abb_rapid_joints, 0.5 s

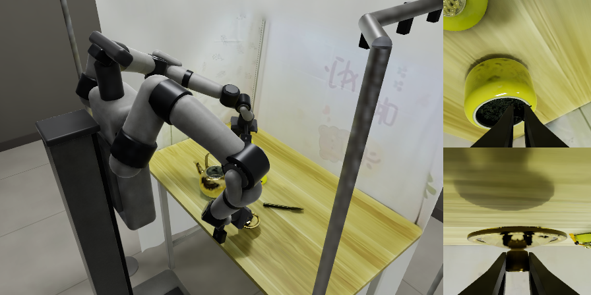R joints -55 57 -121 -108 -107 36 -44, 310 -184 60, 74 5 -67, -6 100 0, 18. L joints -60 25 -70 -84 -34 19 -88, 489 98 153, -2 30 -96, -82 54 18, 9. Camera -281 -845 945, 48 67 -56, 81 -59 0
T_ROB_R: MoveAbsJ [-55.1,57.3,-120.6,-107.8,-107.3,36.5,-44.3], vmax, fine, tool0;
T_ROB_R: g_MoveTo 18.0;
T_ROB_L: MoveAbsJ [-60.3,24.6,-70.4,-84.3,-34.2,18.7,-87.9], vmax, fine, tool0;
T_ROB_L: g_MoveTo 8.9;

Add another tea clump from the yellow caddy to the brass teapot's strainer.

T_ROB_R: g_MoveTo 0.0;
T_ROB_L: MoveAbsJ [-77.9,25.9,-89.4,-111.7,-33.3,30.6,-92.1], vmax, fine, tool0;
T_ROB_L: g_MoveTo 4.3;
